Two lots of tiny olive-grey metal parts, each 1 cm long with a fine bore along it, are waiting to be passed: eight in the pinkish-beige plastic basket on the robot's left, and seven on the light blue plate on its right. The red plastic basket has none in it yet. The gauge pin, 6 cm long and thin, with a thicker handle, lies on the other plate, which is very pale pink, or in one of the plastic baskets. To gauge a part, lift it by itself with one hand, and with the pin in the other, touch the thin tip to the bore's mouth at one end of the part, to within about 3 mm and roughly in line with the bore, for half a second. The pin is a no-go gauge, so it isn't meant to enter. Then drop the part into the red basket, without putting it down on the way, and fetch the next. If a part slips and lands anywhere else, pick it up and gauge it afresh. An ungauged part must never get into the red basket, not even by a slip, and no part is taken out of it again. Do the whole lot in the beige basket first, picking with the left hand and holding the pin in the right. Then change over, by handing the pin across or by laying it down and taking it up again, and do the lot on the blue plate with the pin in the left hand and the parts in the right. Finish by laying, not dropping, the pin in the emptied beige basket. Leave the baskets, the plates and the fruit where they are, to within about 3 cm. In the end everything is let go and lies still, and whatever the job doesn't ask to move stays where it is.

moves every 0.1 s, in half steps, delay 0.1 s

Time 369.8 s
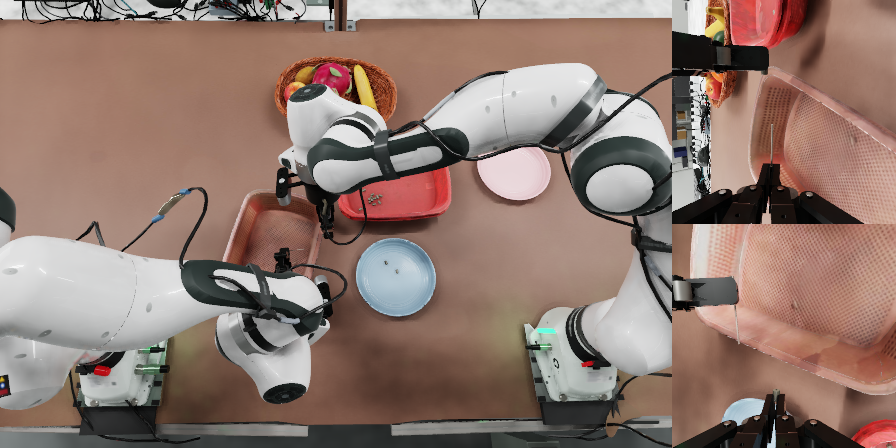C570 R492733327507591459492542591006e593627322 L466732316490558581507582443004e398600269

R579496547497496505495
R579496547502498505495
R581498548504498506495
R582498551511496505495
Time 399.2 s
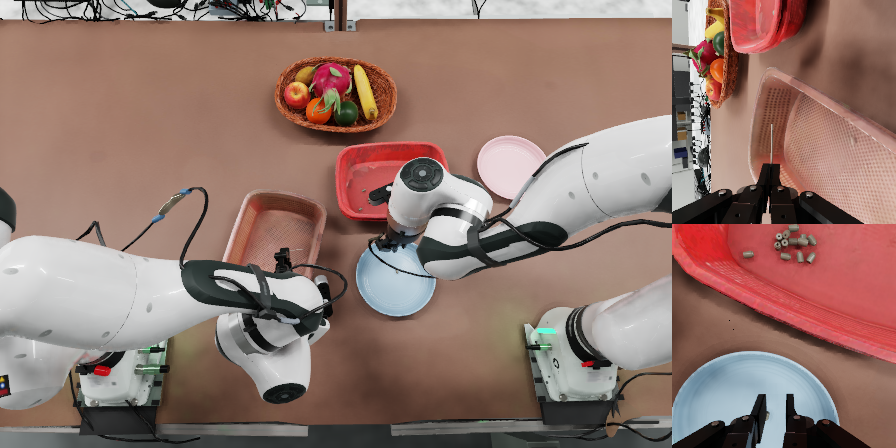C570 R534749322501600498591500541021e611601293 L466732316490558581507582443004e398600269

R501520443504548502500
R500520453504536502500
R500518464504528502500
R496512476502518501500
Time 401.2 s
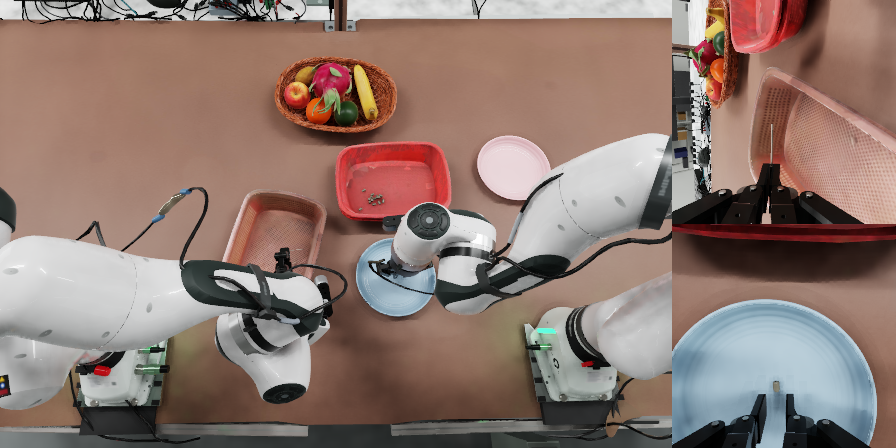C570 R535758309500600500599500513021e607603292 L466732316490558581507582443004e398600269

hold
R504496500
R504496500
R504496500
R504496500
R504496500
R504496500
R504496500
R504496500
R504496500
R504496500
R504496500
R504496502
R504496502
R503496504
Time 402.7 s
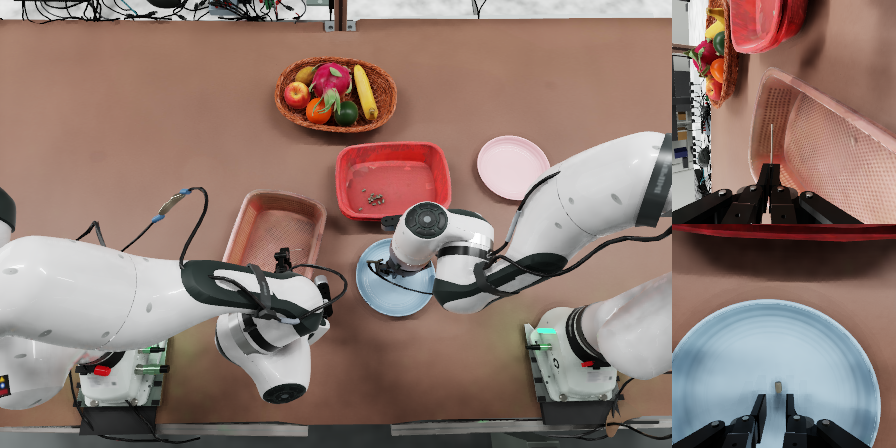C570 R534758309500600500599500513021e607603293 L466732316490557581507582443004e398600269

R504498502
hold
hold
hold
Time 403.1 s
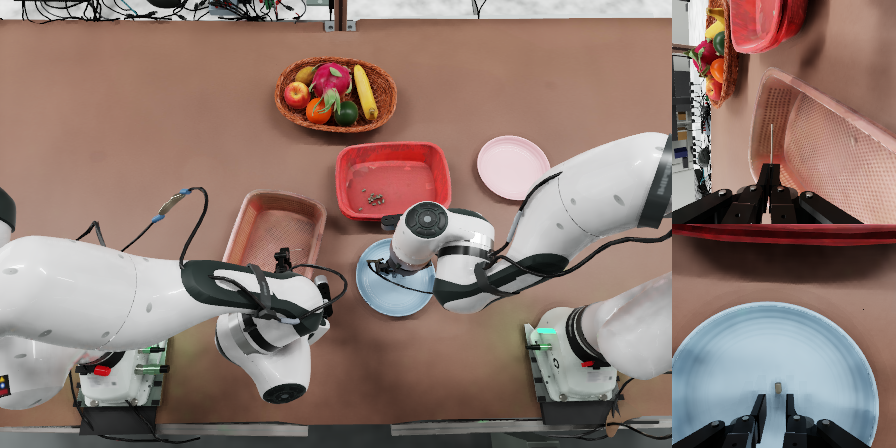C570 R535758309500600500599500513021e607603293 L466732316490557581507582443004e398600269

hold
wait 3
R499506502500492500500
R501512503500482500500
R500516504500476500500
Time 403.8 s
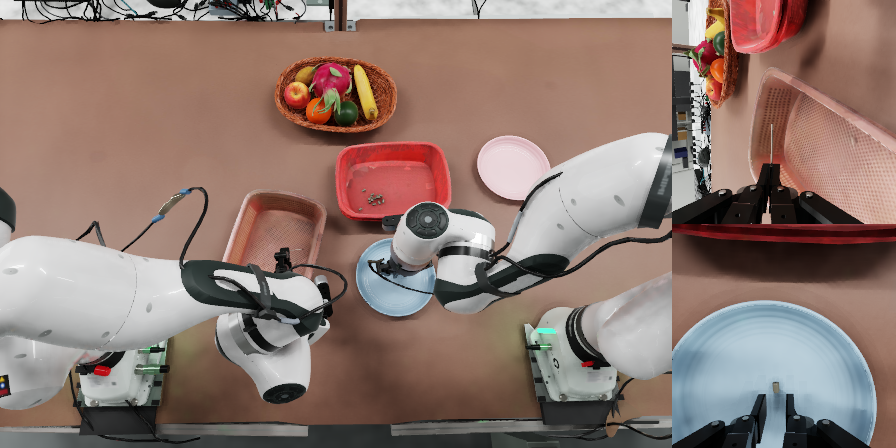C570 R535758309500600500599500514021e607603293 L466732316490557581507582443004e398600269

R500520504500482500500
R498524504497488501500
R496524503497492501500
R493526501497494501500
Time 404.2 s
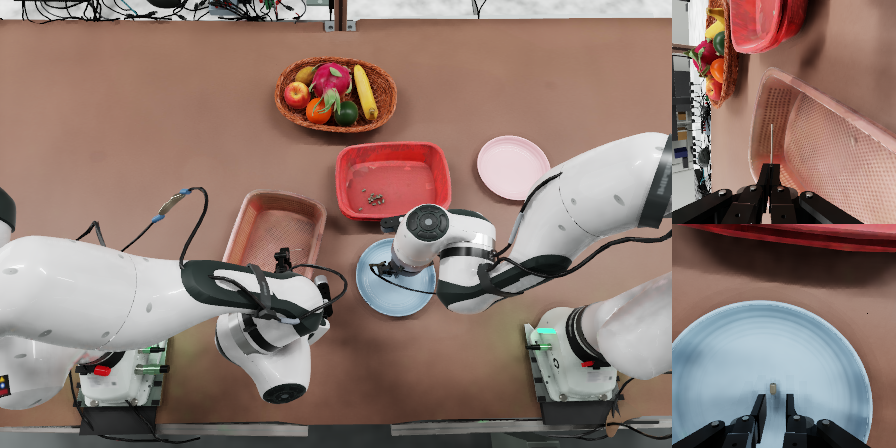C570 R536758310501600502598499521021e607603293 L466732316490557581507582443004e398600269

R491526500495496502500
R490526497495496502500
R488526497495496502500
R487524496496496503500
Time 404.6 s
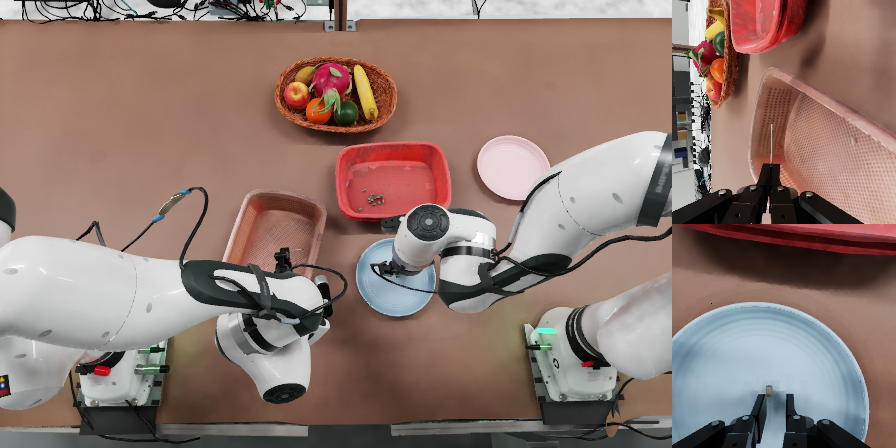C570 R537759310502600502598498522021e607603293 L466732316490557581507582443004e398600269

R486524497496496503500
R486522497
R485522495
R485520495
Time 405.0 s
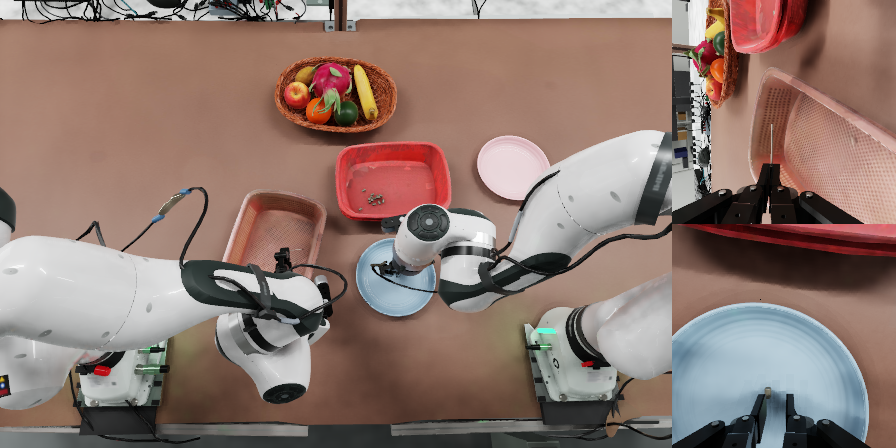C570 R537760310501600502597498523021e607603294 L466732316490557581507582443004e398600269

R487516496
R487508498
R491500500
R495496502
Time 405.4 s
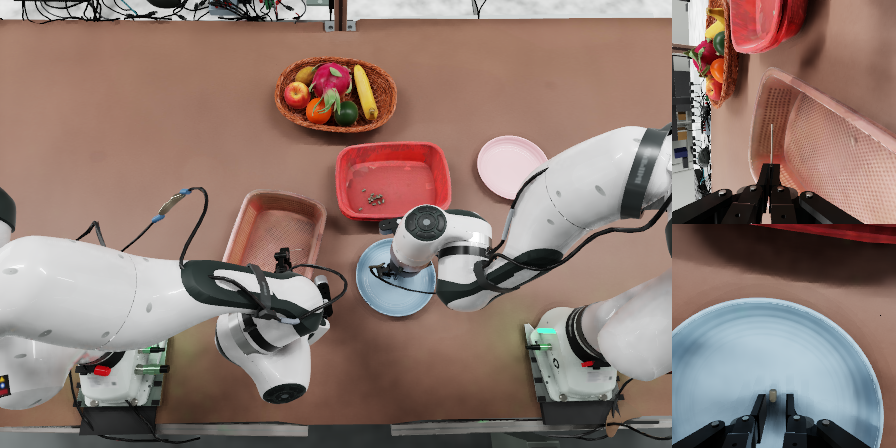C570 R535762309500600500597500524021e605605297 L466732316490557581507582443004e398600269

hold
hold
R504498500
R504498500
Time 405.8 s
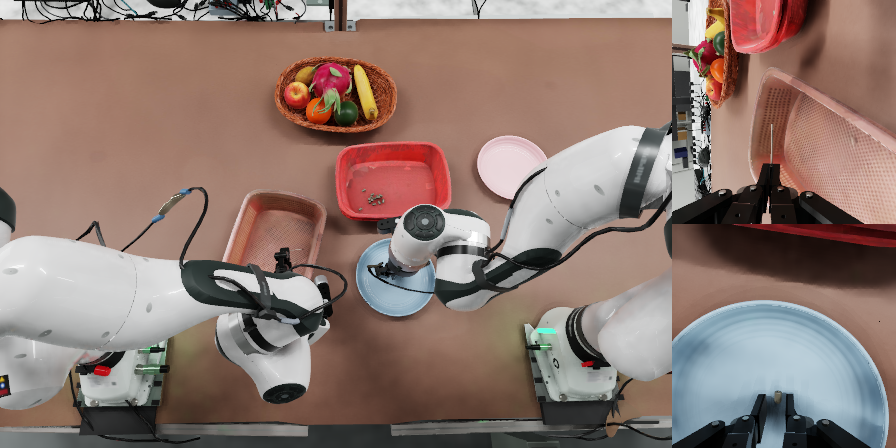C570 R535762310500600500597500524021e604605297 L466732316490557581507582443004e398600269

R504498500
R504498500
R504498500
R504498500
R504498500
R504498500
R504498500
R504498500
R504498500
R504498500
R504498500
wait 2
R502498501500500500479
R502496501500500500479
R502496501500500500480
R502496501500500500495
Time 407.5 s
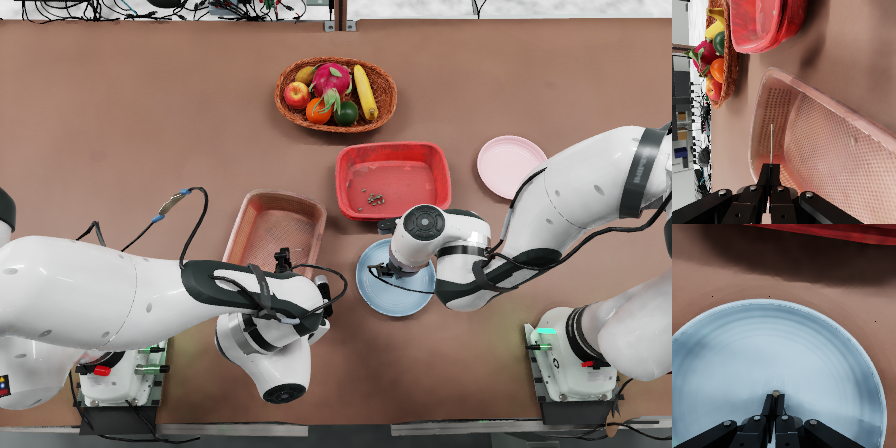C570 R535762309500600500597500524005e604605297 L466732316490557581507582443004e398600269

R502496501500500500495
R502496501500500500495
hold
hold
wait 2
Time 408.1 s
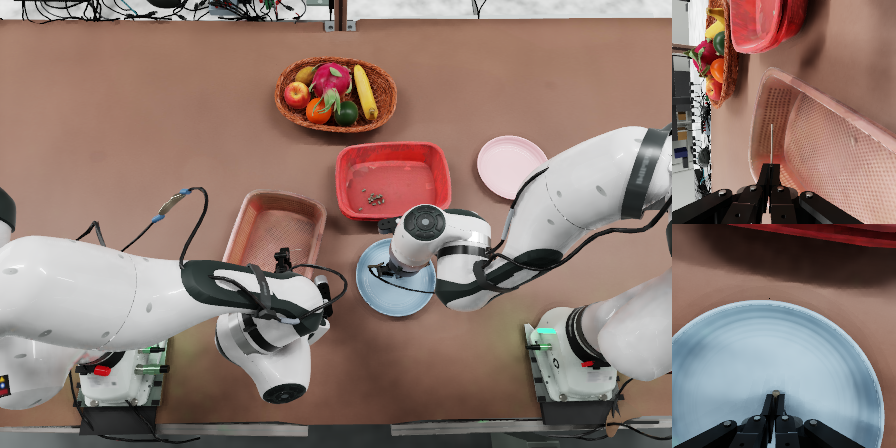C570 R535762310501600500597499524005e605605296 L466732316490557581507582443004e398600269

R498472499497494501495
R496446498496486500495
R489436504491472500495
R484436510491460500495
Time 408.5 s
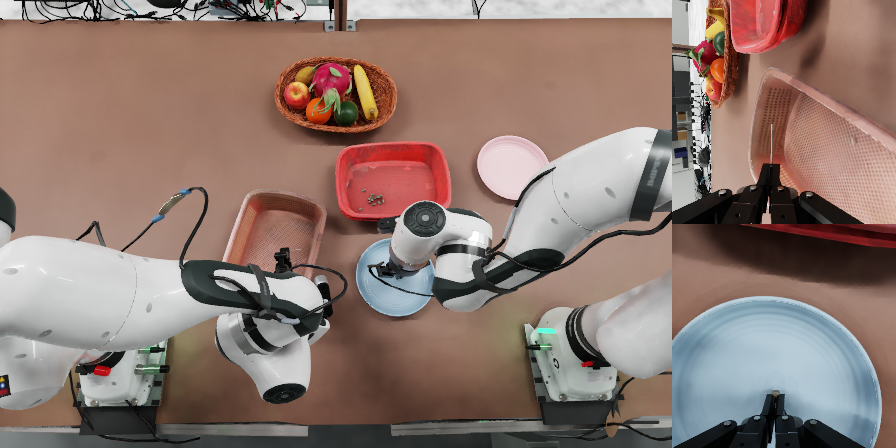C570 R535758309501600498596500526005e607604295 L466732316490557581507582443004e398600269

R471444515490454502495
R453450515488450503495
R433456514482450505495
R419458516479450506495
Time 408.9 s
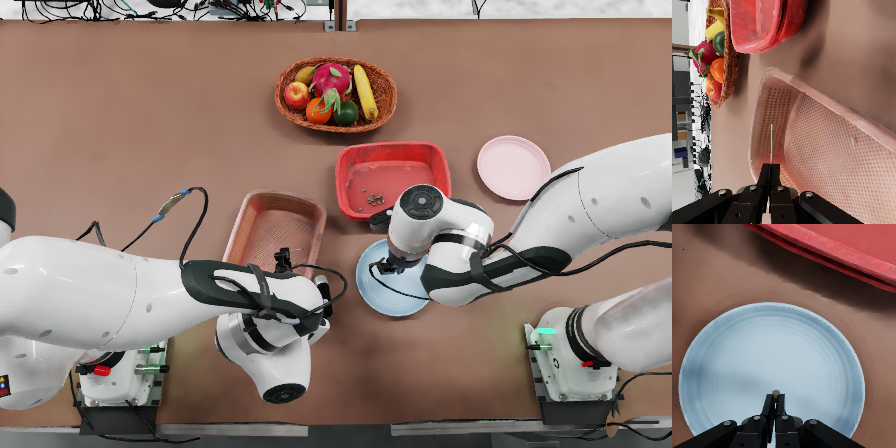C570 R533750310503600494588500547005e611601290 L466732316490557581507582443004e398600269

R411462514479450507495
R407470513476450508495
R405478507473450509495
R406484510471450510495
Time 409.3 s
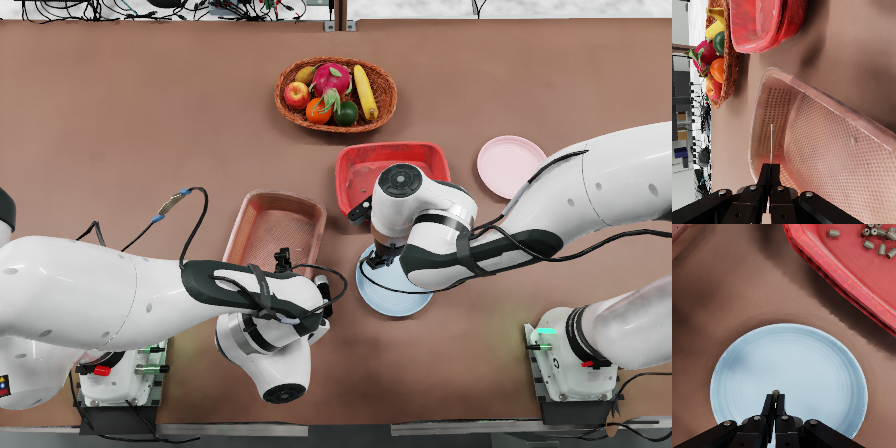C570 R525742313504599490573504568005e610602292 L466732316490557581507582443004e398600269

R405486512470452512495
R406486514472452513495
R407486517473452514495
R409486518473450514495
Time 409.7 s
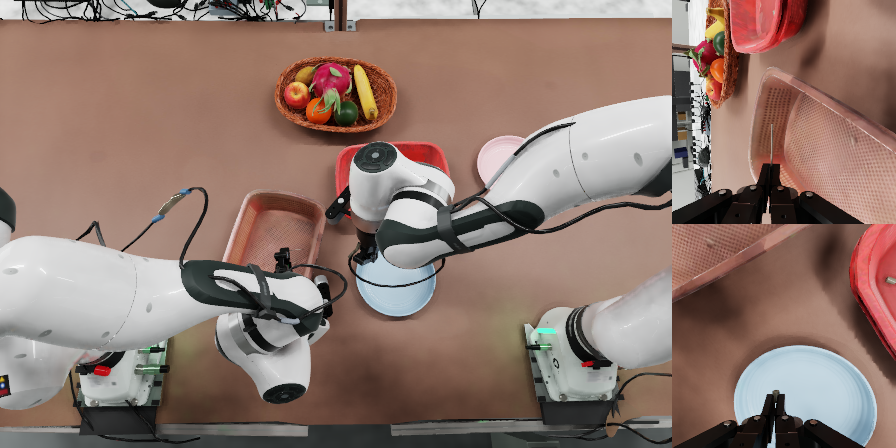C570 R515737313504598481554514583005e608605300 L466732316490557581507582443004e398600269

R410486521475450515495
R413488524475450515495
R414490527477452515495
R414494527477452515495
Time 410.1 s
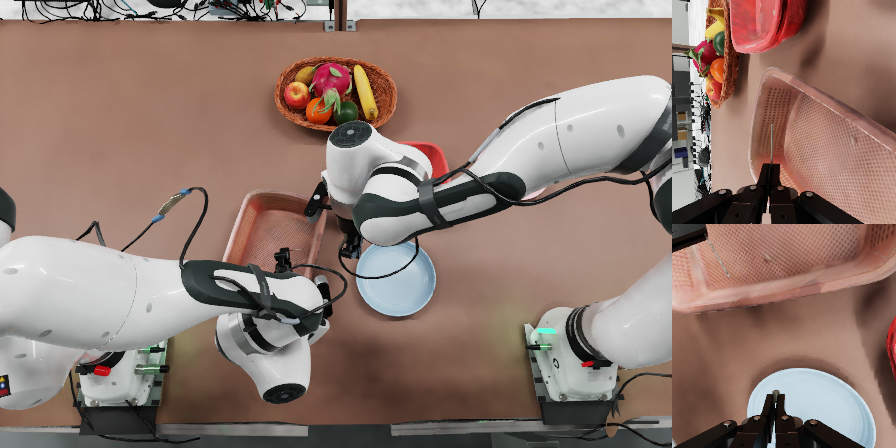C570 R506732314504596472531525592005e604610308 L466732316490557581507582443004e398600269

R414496527476452517495
R414498527479454516495
R430508524483466512495
R433516519486472511495
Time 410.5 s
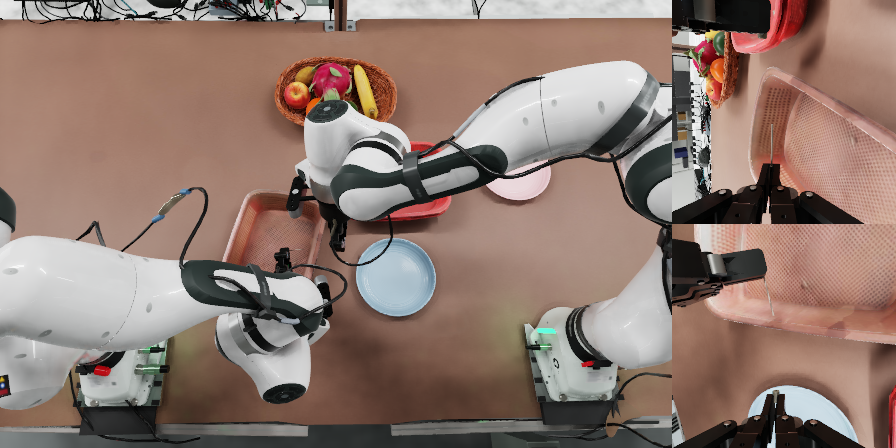C570 R497727316505593464507535593005e601617315 L466732316490557581507582443004e398600269

R439524515487476509495
R443526512488476510495
R451528514490482506495
R458534513494488504495
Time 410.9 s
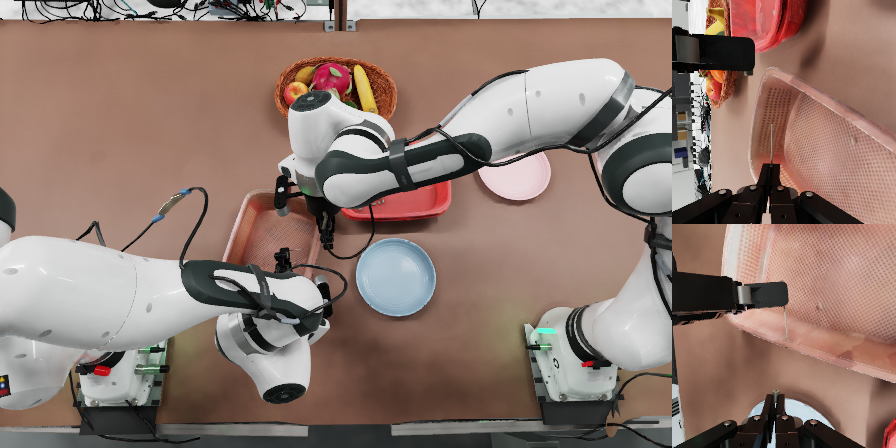C570 R491725317505592460494540591005e597622319 L466732316490557581507582443004e398600269

R463538513495494502495
R466542510
R466544510
R468546511
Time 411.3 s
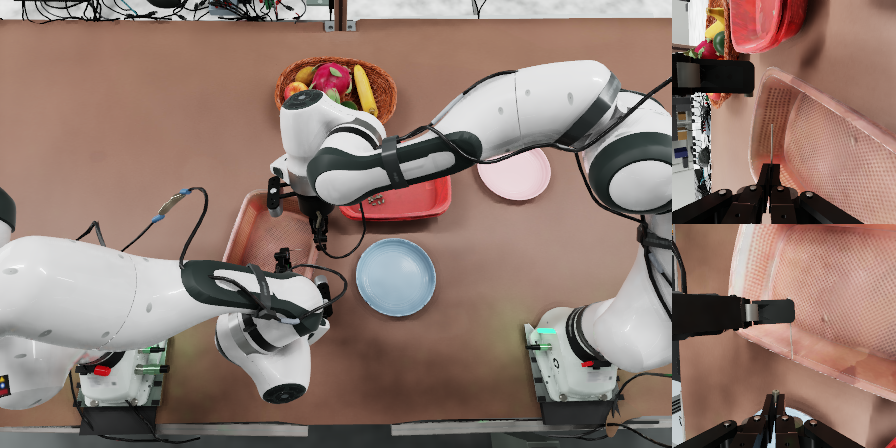C570 R487725316504591458491542590005e595625321 L466732316490557581507582443004e398600269

R470546512
R475544515
R481544517
R484542519
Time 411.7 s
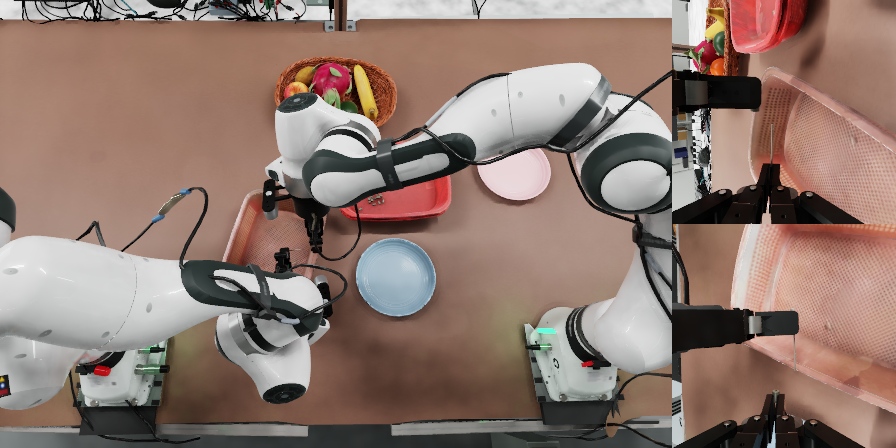C570 R485726315504591458490542590005e593627321 L466732316490557581507582443004e398600269

R488540521
R489540519
R489540519
R489536514
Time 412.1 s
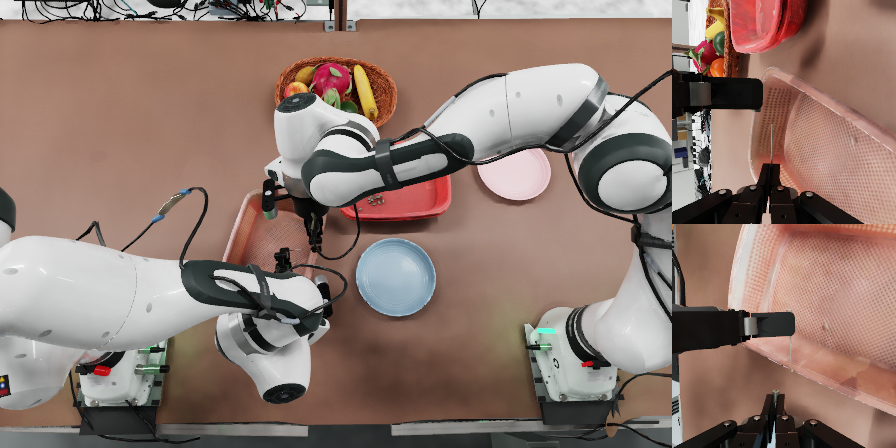C570 R485727316504591458490542590005e592628322 L466732316490557581507582443004e398600269

R489528508
R492516503
R496504500
R500496500
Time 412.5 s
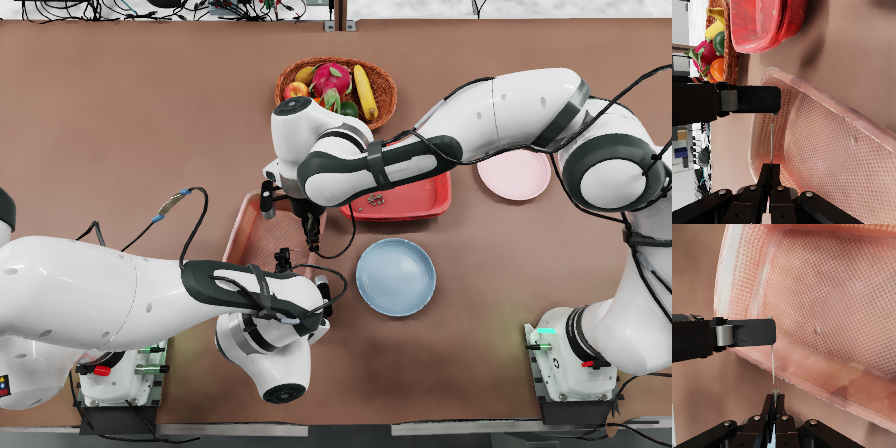C570 R483732317505590457490543590005e590631323 L466732316490557581507582443004e398600269

R503492499
R505492498
R505494498
R507494499
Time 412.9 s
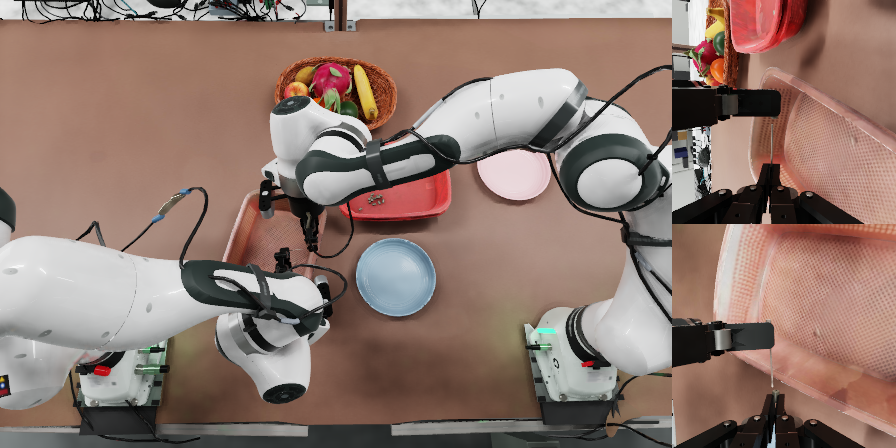C570 R482732317505590457490543590005e590632323 L466732316490557581507582443004e398600269

R507494499
R507494499
R507496499
R506498496
R506502496
R505502498
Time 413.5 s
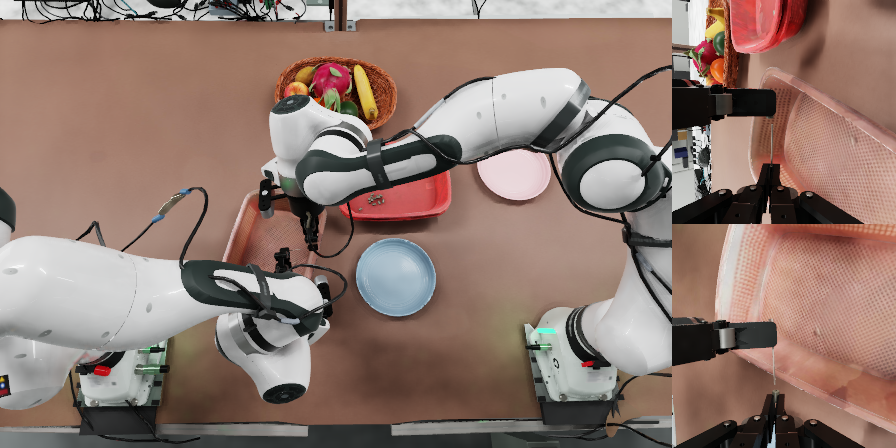C570 R483731317505591458490542590005e590631323 L466732316490557581507582443004e398600269

R503502499
hold
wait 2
R496500503
R493500501
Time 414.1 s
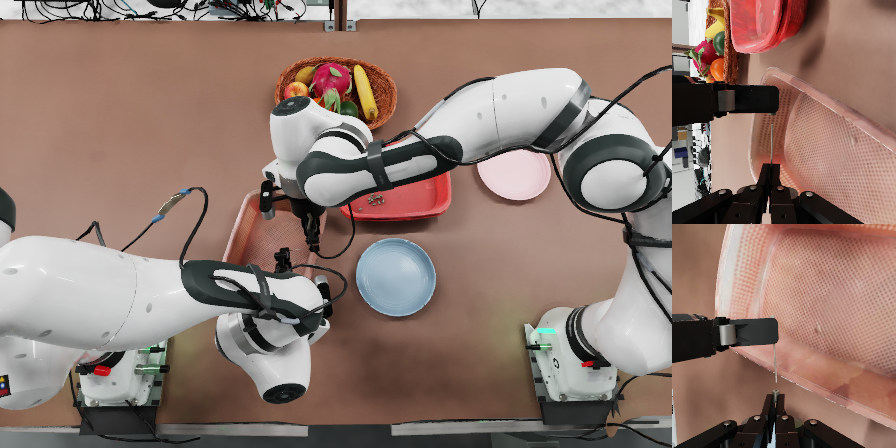C570 R483731317506591458490542590005e590631323 L466732316490557581507582443004e398600269

R492498498
R490498497
R489500499
R487500498
R487500498
R487500498
R487500498
R487500498
R487500498
R487500498
R487500498
R489502499
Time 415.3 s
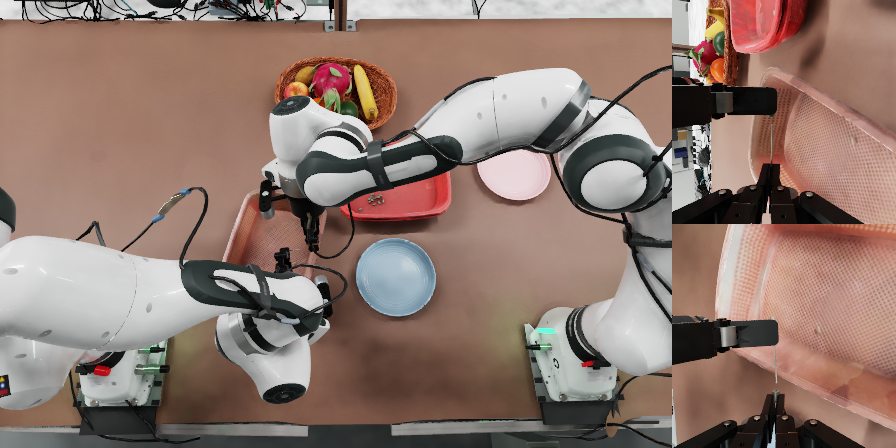C570 R483731317505591458490542590005e590631323 L466732316490557581507582443004e398600269

R493504501
R497506501
R499506502
R499506502
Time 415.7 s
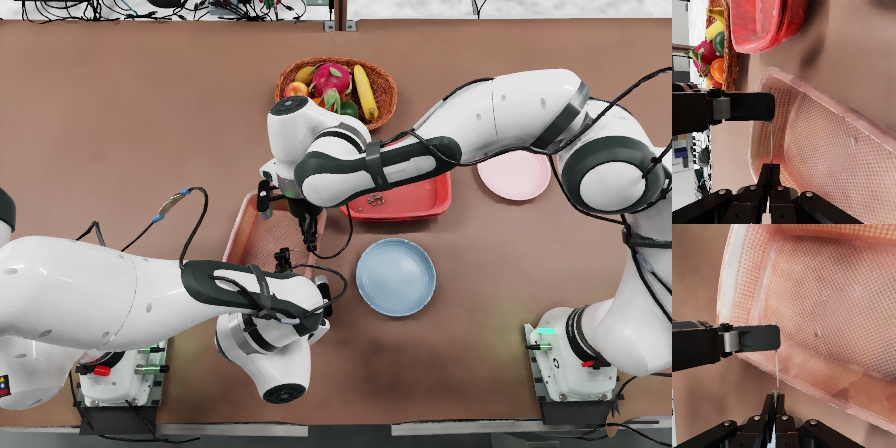C570 R482730317505591458490542590005e590631322 L466732316490557581507582443004e398600269

R498504499
hold
hold
hold
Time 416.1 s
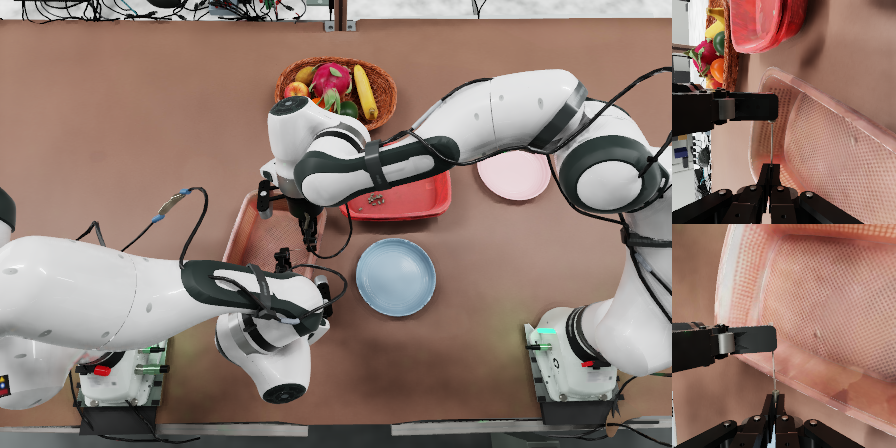C570 R482731317505590458491543590005e589632323 L466732316490557581507582443004e398600269

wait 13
R500500500
R497500501
hold
R496500500
R496500500
R496500500
hold
hold
hold
hold
R497504501
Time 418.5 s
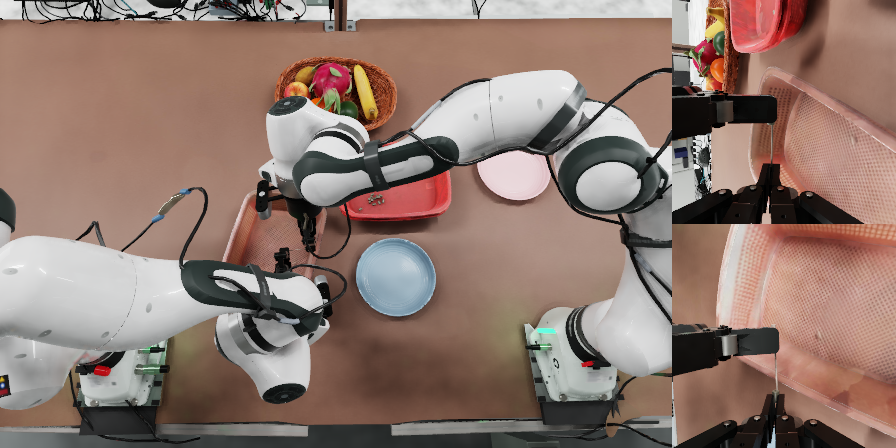C570 R481731317505591458490543590005e589632323 L466732316490557581507582443004e398600269

R497504501
R497504501
hold
hold
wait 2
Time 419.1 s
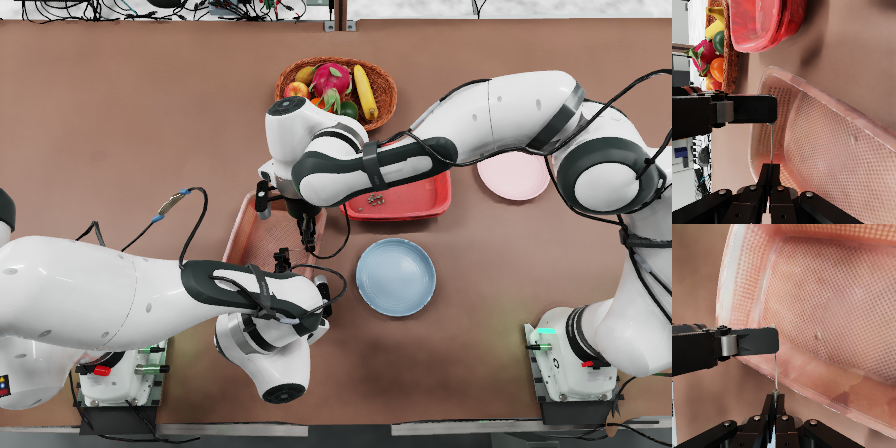C570 R481731317505590458490543590005e589632323 L466732316490558581507582443004e398600269

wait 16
R513498502
R528498502
R552500512
R574500521
R588500538
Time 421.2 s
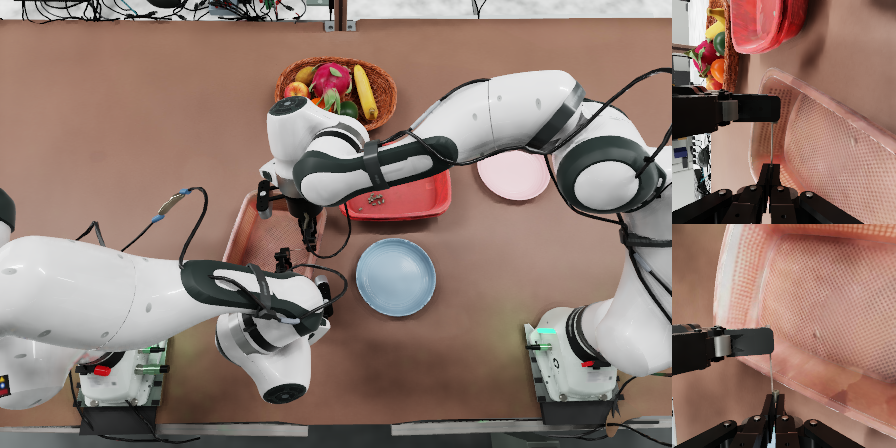C570 R482732318505590457491543590005e590632323 L467731316490558581507582443004e398600269

R594498550 L493506501
R593498556 L490506502
R589498554 L490506502
R584498552 L483508507485500499496
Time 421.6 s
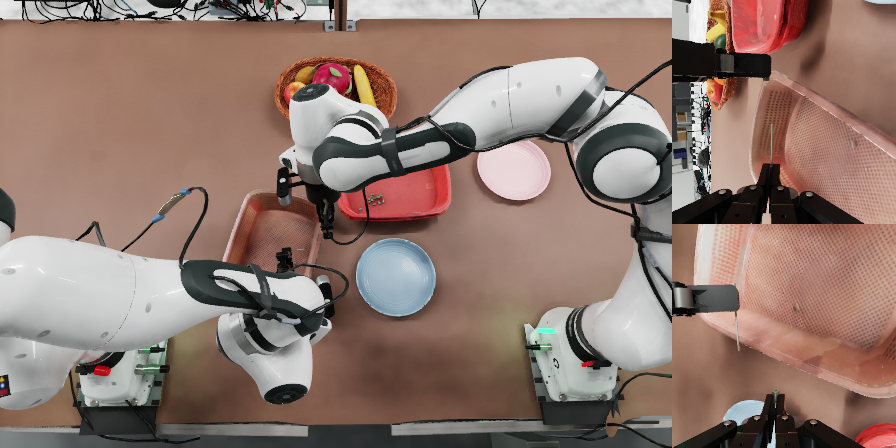C570 R492733327505591458491542590005e596629326 L467731316491558581507582443004e398599269

R583498549 L477510511468500498496
R582500551504498502495 L472510517453500495496
R582500551505498503495 L465500525445498493496
R583500554513498502495 L462494528444496491496
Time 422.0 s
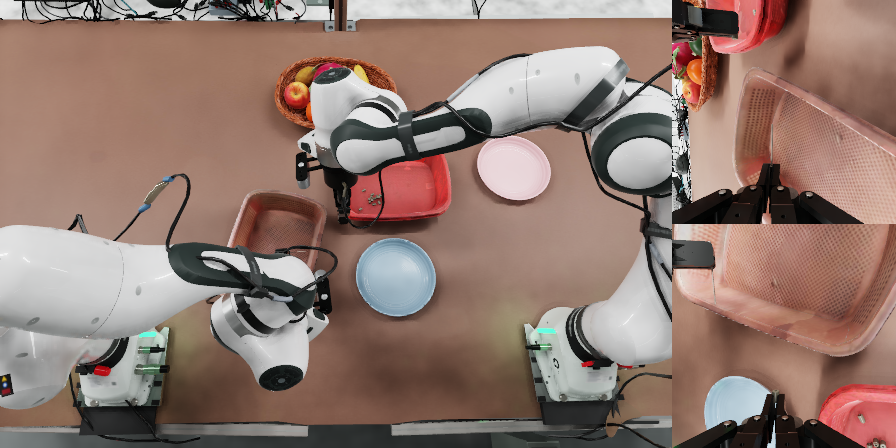C570 R501734336505591458491542590005e602627327 L466734316491569572506572431004e394598270

R586500555517498502495 L462494524445496489496
R587502558520498501495 L463498516445498489496
R591504560522496500495 L468504511445498489496
R591512560522496500495 L471508510447498490496
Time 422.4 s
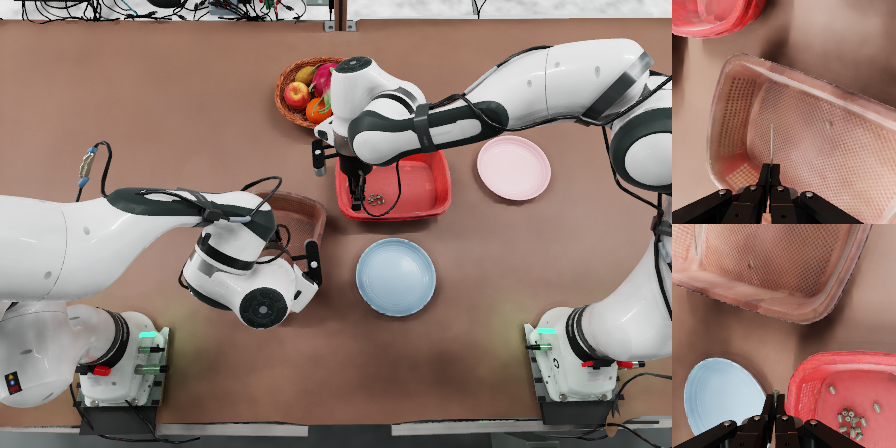C570 R509735345503593463491537593005e607623327 L462734320493587549508549413004e382595271

R591518560524496501495 L474510512447498490496
R587532554524498501495 L477512511446498492496
R585542550524498501495 L480514510448496493496
R576552539522498500495 L480522513453496492496
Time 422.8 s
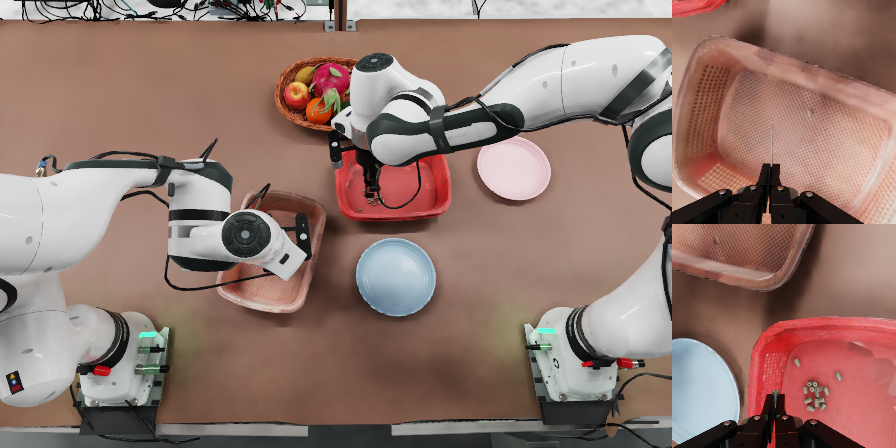C570 R517738355502596473490527596005e611620325 L458736321496598521510521403004e377595272

R568558533521496499495 L483528512459498493496
R559552524518496500495 L488552512474498494496
R551546518516498499495 L489578514486498497496
R540526508512500499495 L496598509495496502496
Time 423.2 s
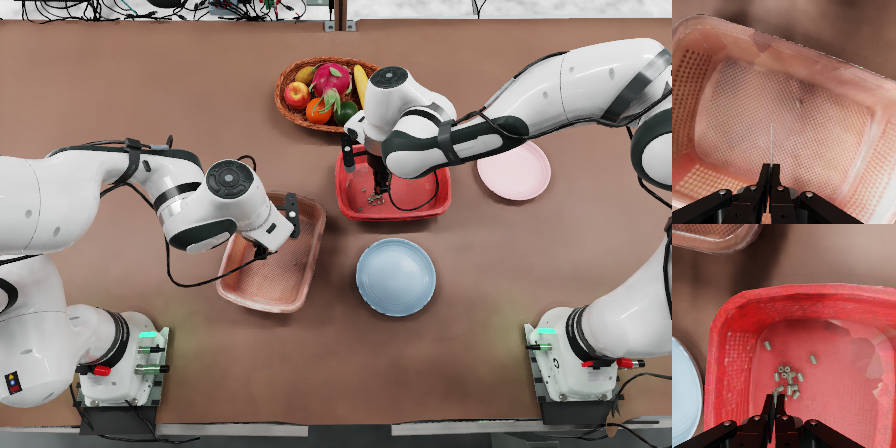C570 R523747361501598482489518598005e612619325 L454738323501600502510502400004e377595275

R532512502508500497495 L499610506496496503496
R527500500505502498516 L504602506
R524496501504502497516 L505592507
R539470501508502497540 L505572507
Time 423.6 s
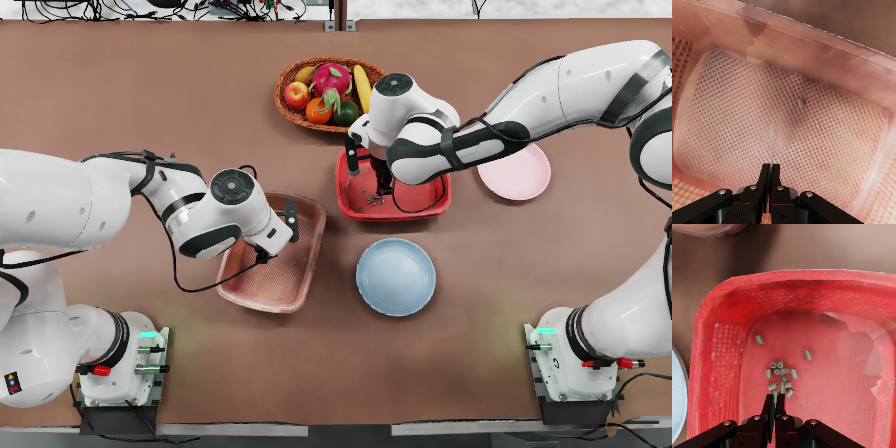C570 R524750361500599484488516598011e613619325 L453751323501600500510500401004e387597279

R556444503511502496537 L509558509
R561436503512502497532 L512542508
R569420500512502499519 L511534510
R572414493509502500506 L509532509
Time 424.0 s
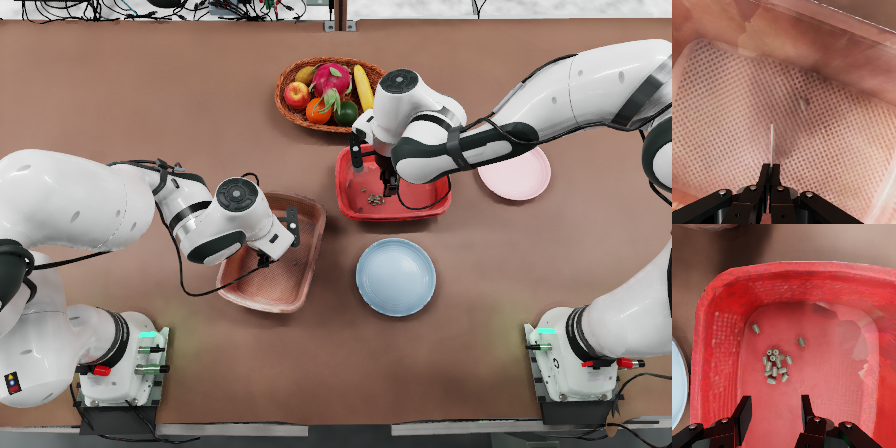C570 R528745363501599489488511599050e614615321 L453757323500600500510500400004e394600282

R565424489506502501500 L509530509
R570422489506500501500 L507528508
R568426489506500501500 L506526510
R565430489506500501500 L506522510
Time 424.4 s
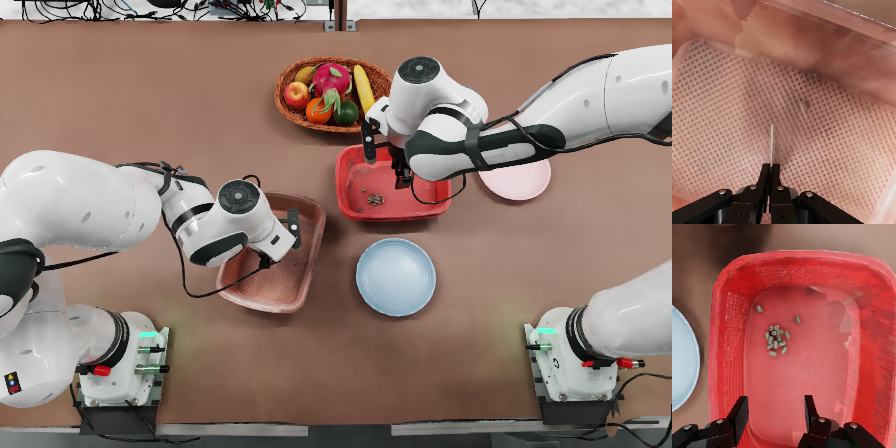C570 R534734364501600494489506599054e618607310 L453759323500600500510500400004e397600283

R554450489 L506520510
R550458489505500498500 L506518510
R545464486 L506518510
R541466489 L505518509
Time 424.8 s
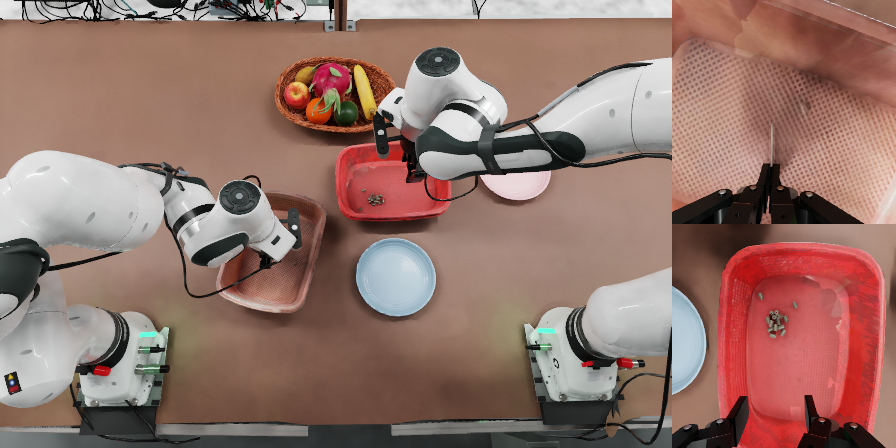C570 R539726364500600498489502599054e620602300 L453760323500600500510500401004e398601283

R540468491500500500500 L503514508
R538472490 L502510505
R537474489500500500500
R535476488
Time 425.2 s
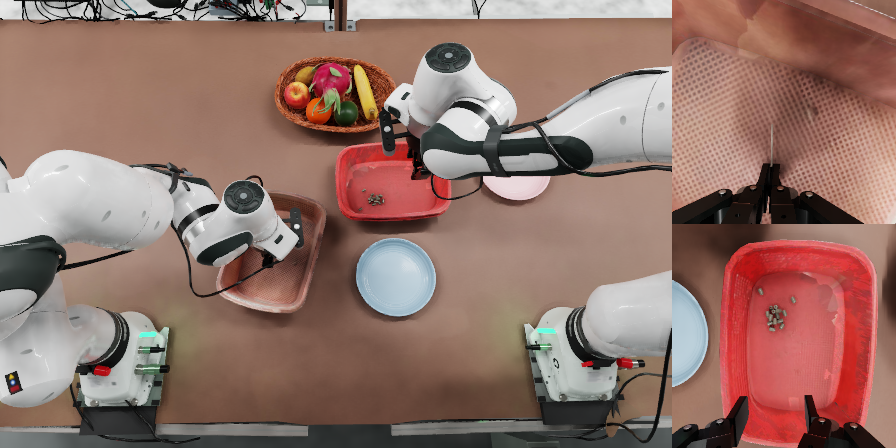C570 R541722365500600500489500599054e620600294 L454763324500600500511500401004e400602284

R533476487 L498496499
R532476489501500498500 L498496499
R530482488
R526486488
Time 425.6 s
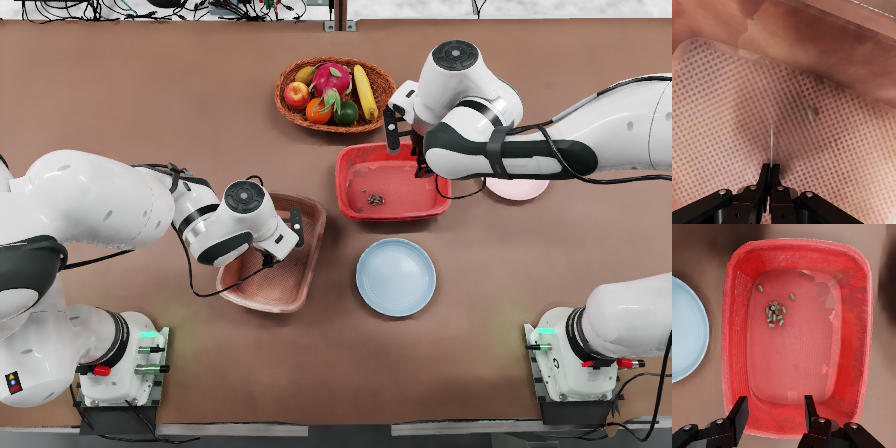C570 R543720365499600501489499599054e620599290 L454763324500600500512500401004e401602285

R524490487
R521494488
R521494488
R520494487
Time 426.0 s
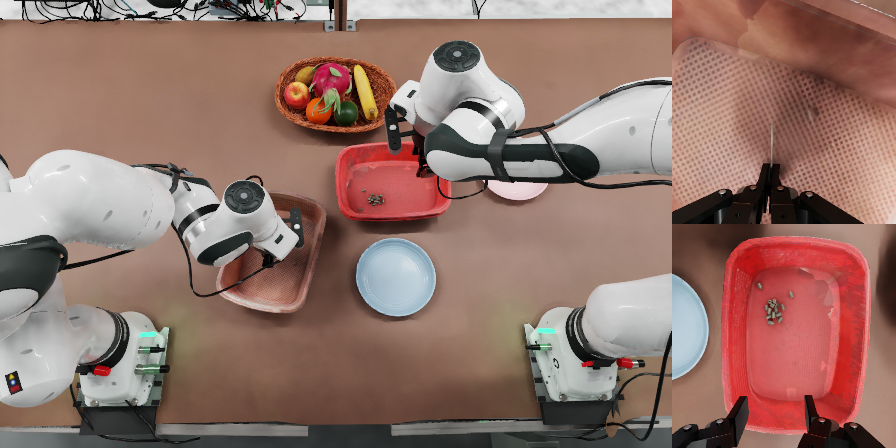C570 R544719365500600502489498599054e619598288 L454763324500600500511500401004e401602285

R518494491
R514494494
R507496495
hold
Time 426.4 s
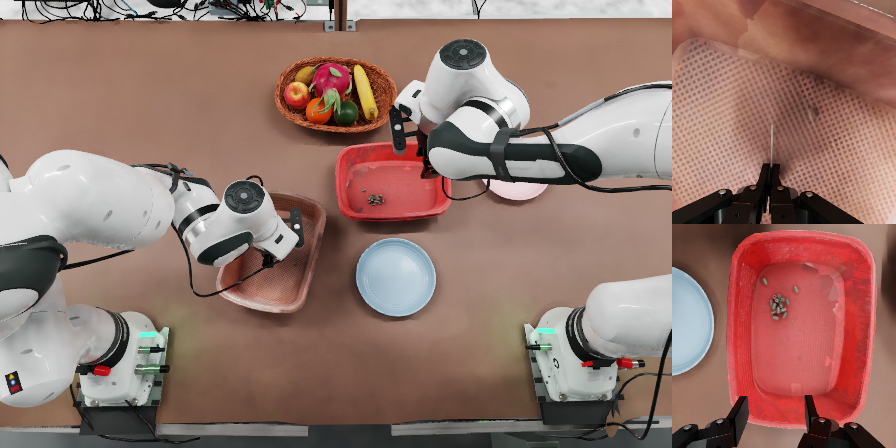C570 R546718364500600501489499599054e619598286 L454763324500600500511500401004e401602285

hold
L499498497
R496502503 L500498496
R496502503 L500498496
R496502503 L498498495
R496502503 L498498495
R496502503 L497500496
R496502503
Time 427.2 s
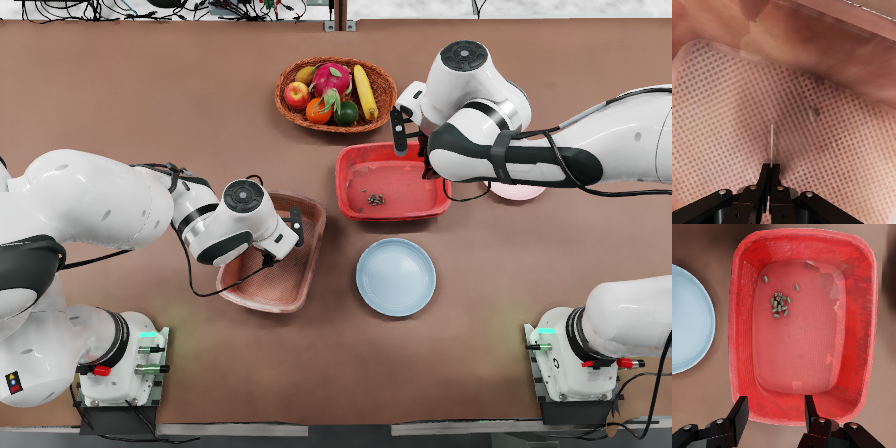C570 R547718363501600501489499599054e619598285 L454762324500600500511500401004e400602285

R496502503
R496502503
R496502503
R496502503
R496502503
R496502503
R496502503
R496500503
R496500503
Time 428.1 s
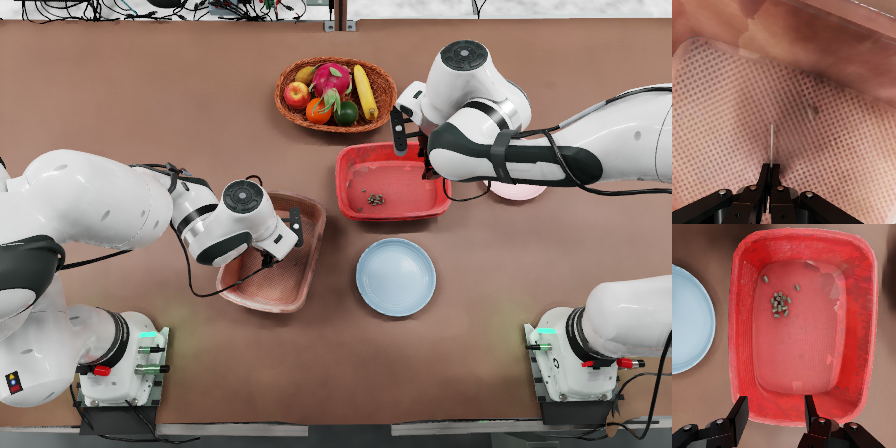C570 R546718363500600501489499599054e619598285 L454762324500600500511500401004e400602284

hold
hold
hold
hold
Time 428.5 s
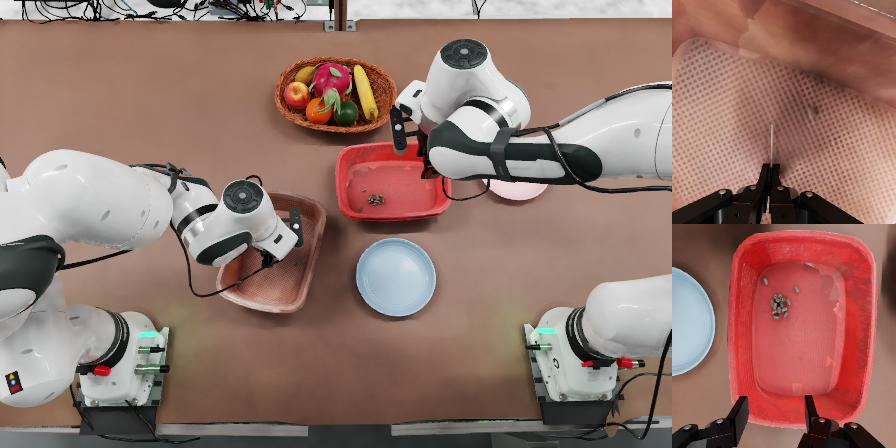C570 R546718363500600500489500599054e619598286 L454762324500600500511500401004e400602284

hold
L500500500500500500514
L500500500500500500511
L500500500500500500511
hold
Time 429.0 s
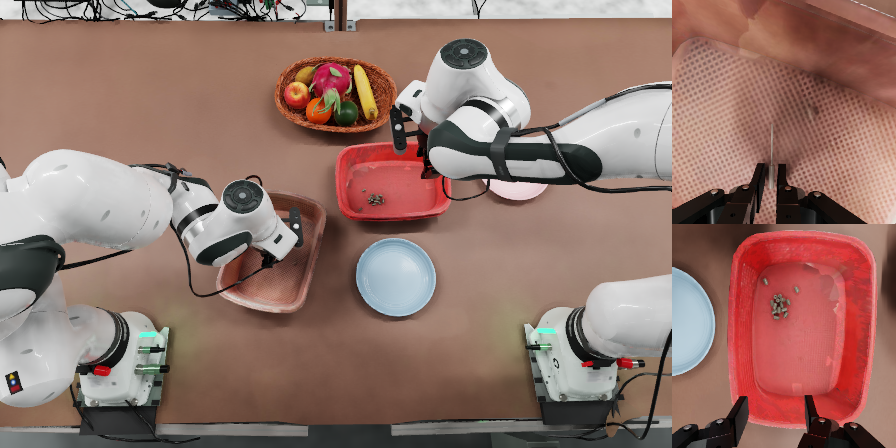C570 R546718363500600500489500599054e619598286 L454762324500600500512500401015e400602284

hold
hold
hold
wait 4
L500458500500500500512
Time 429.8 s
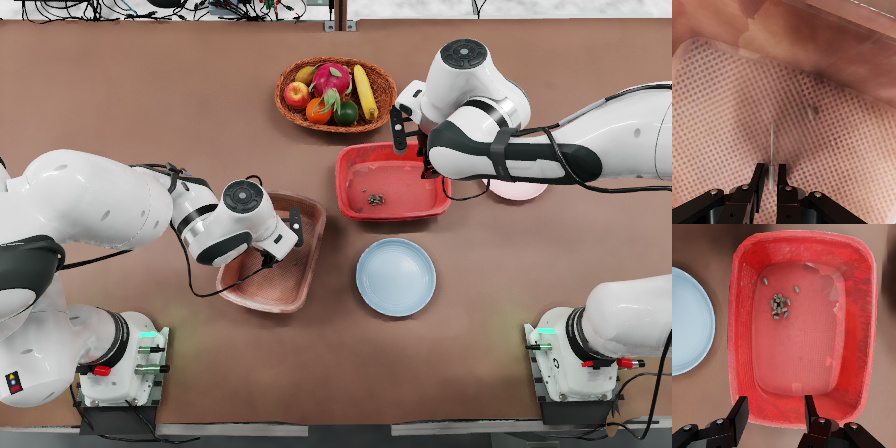C570 R546718363500600500489500599054e619598286 L454762324500600500512500401015e400602284

L500418500500500500512
L491380509502500501512
L480356519
L469348527
